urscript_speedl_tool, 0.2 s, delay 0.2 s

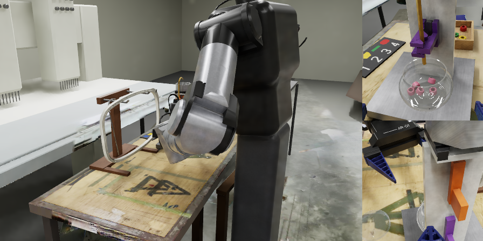R 68 326 1305, -50 31 -81, -85 -1 53, 0. L -16 403 1131, 4 21 98, 100 6 -6, 95. Camera 497, 0 30 95, 100 0 0

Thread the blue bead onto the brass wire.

speedl(in_tool([0.000, 0.000, 0.000, 0.00, 0.00, 0.00]), a=5) # right
rq_move(255) # right
speedl(in_tool([-0.002, 0.008, 0.016, -0.02, 0.02, -0.09]), a=5) # left
rq_move(19) # left
